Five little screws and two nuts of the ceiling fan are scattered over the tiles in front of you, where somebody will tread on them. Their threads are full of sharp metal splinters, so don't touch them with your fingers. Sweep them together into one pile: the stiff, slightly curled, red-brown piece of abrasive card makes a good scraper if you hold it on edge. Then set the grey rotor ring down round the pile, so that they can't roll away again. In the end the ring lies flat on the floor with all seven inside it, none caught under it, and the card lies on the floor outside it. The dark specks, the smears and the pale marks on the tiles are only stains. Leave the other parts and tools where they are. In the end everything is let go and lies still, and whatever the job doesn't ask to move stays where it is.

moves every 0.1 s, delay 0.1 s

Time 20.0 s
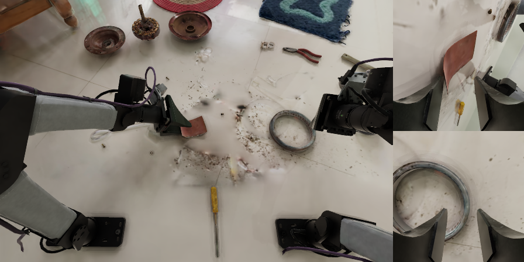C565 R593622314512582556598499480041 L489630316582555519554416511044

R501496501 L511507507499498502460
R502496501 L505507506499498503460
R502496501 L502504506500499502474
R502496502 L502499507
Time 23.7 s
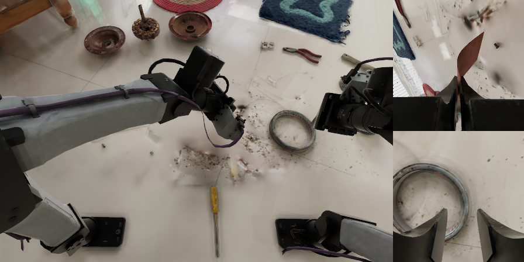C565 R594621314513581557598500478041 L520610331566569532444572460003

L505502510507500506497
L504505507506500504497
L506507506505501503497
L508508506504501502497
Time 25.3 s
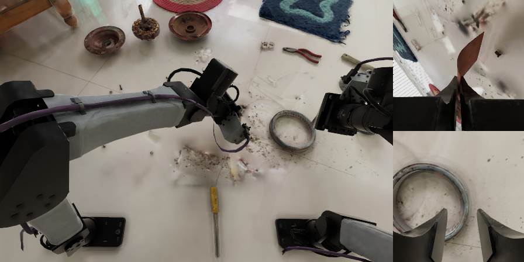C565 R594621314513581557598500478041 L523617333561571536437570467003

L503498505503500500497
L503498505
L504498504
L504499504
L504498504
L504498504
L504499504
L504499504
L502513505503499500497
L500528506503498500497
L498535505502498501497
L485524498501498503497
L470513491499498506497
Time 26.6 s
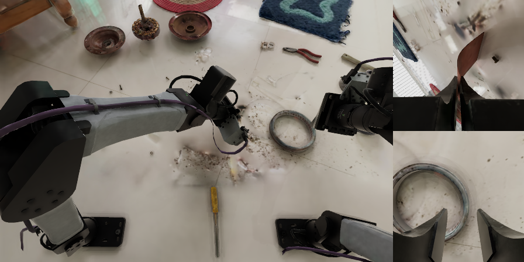C565 R594621314513581557598500478041 L524621334562569538439572469003

L462511486496498509497
L454511479494497512497
L448511478493495513497
L442511476492494514497
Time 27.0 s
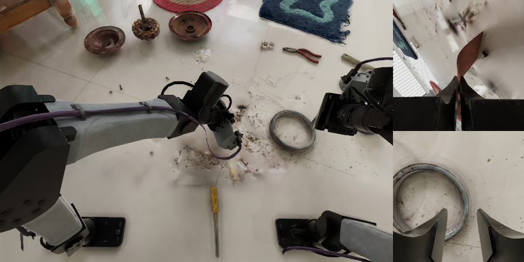C565 R594621314513581557598500478041 L519621330561569539438572469003

L441511474491493515497
L440511473491493515497
L441512472490493515497
L440512470490493515497
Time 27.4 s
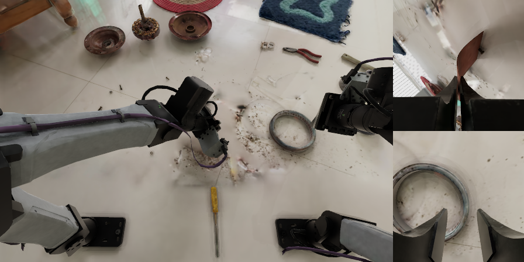C565 R594621314513581557598500478041 L506621324554575538434566464003

L440512469491493514497
L440512468491493514497
L441512467492495511497
L442512466492496509497
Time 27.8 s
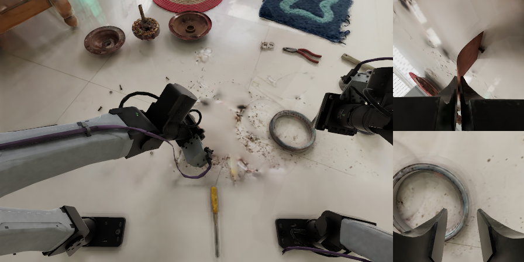C565 R594621314513581557598500478041 L493621316547580537431560460003

L443512465493497507497
L446512464493498507497
L448512464493499506497
L450512463493500505497
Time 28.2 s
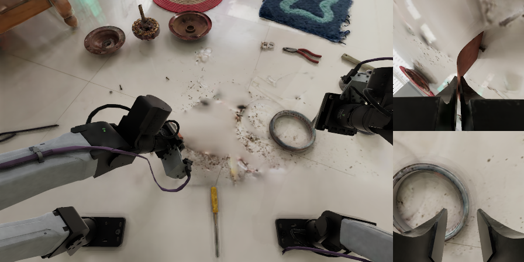C565 R594621314513581557598500478041 L479621309544581539431558456003

L451512462493502505497
L452512461493503505497
L455512462493504505497
L459512464493504505497
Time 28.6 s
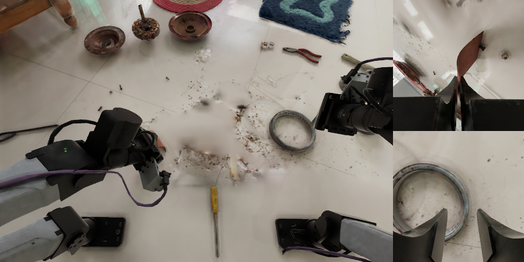C565 R594621314513581557598500478041 L465621301543581539432558455003

L463512465492505504497
L478495477492503504497
L491478489492501504497
L496472508493497503497
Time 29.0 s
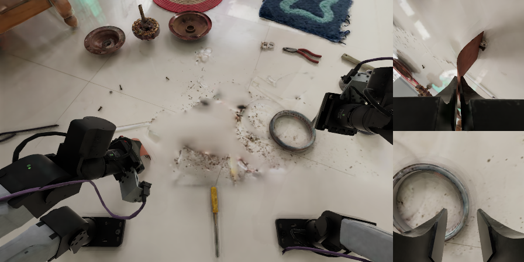C565 R594621314513581557598500478041 L455621295541583537431555454003

L493469523496493501497
L487477528497490500497
L484485531498490500497
L485487534500490499497
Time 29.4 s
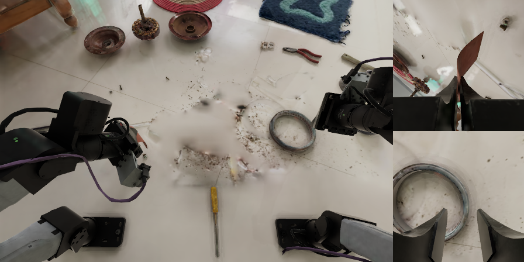C565 R594621314513581557598500478041 L453613304536585538434553446003

L487488538501491498497
L488487542503492498497
L489485548504492497497
L489484550505493497497
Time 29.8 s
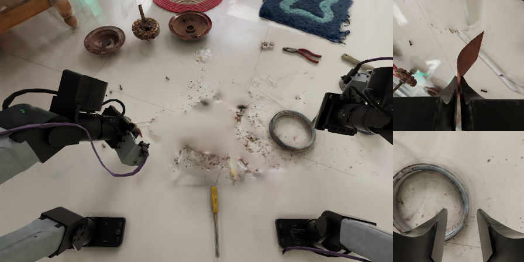C565 R594621315513581557598500478041 L447614314530587539440549436003

L489484551506494497497
L489485550506495497497
L488485550506495497497
L488485550506495496497
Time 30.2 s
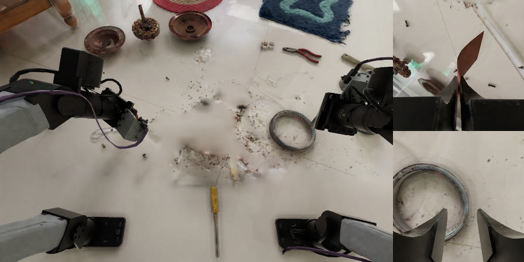C565 R594621315513581557598500478041 L442614328526587542447550431003

L487485551506496496497
L488486550507496496497
L486486550508497495497
L485487549510497494497
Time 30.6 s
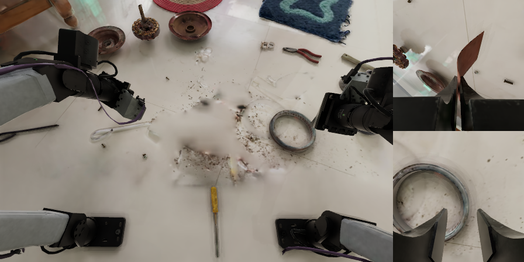C565 R594621315513581557598500478041 L437613342524585546453552429003

L484486549511497494497
L484486551512498494497
L485485551512498494497
L486485548512499494497
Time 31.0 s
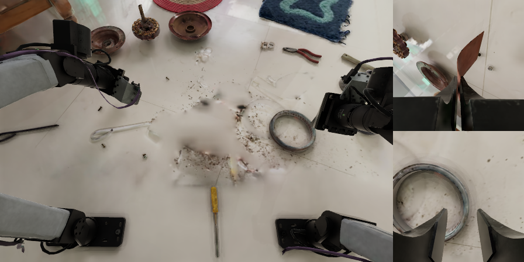C565 R594621315513581557598500478041 L431614354525582552460558429003

L490485539510499495497
L493491530508500496497
L496497523507500497497
L496501519506500497497
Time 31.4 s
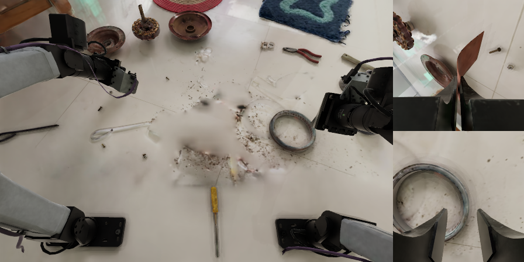C565 R594621315513581557598500478041 L427614363525578557463563431003

L495502517505500498497
L495502514504500498497
L495502512504500498497
L496501512504500498497
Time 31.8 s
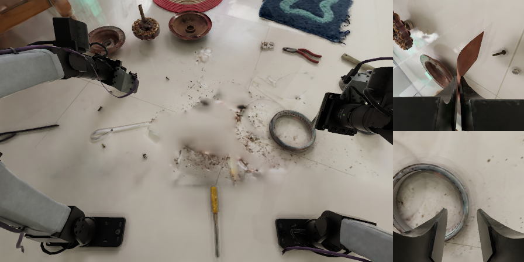C565 R594621315513581557598500478041 L426617366525577559464564432003

L496501511503500498497
L497503508
L497504507502500499497
L498501506
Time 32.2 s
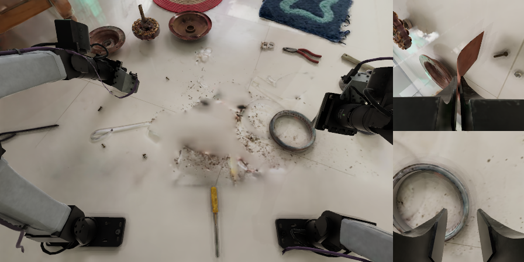C565 R594621315513581557598500478041 L425619368525576560464565433003

L498501506
L498501504
L498502503
L498502503
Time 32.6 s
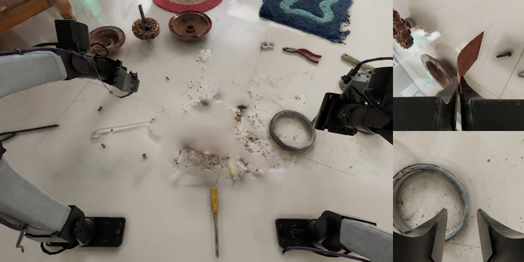C565 R594621315513581557598500478041 L425618368525575561464566434003

L498502503
L498502503
L498502503
L498502503
L498502502
L498500502
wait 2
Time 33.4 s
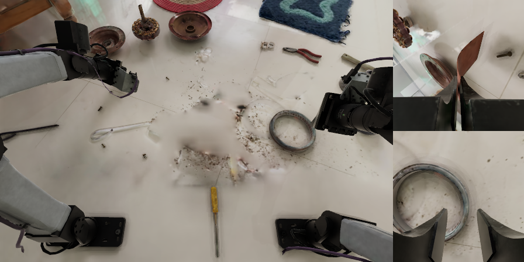C565 R594621315513581557598500478041 L425619369525575561465566434003

hold
hold
L499511501501499502498
L496523502502497505497
L488521489500495506497
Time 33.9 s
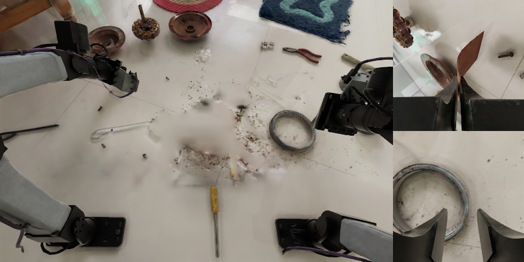C565 R594621315513581557598500478041 L425620369525574562465567434003

L479511476497493507498
L478508469494493506497
L470508459490491507497
L465509452488490507497
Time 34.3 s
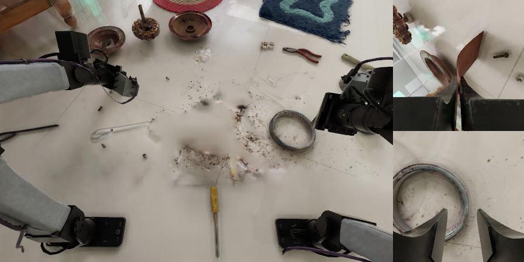C565 R594621315513581557598500478041 L423621368524571566465569437003

L464509447486490507497
L466509443485489507497
L470509441485488507497
L473509439484488506497
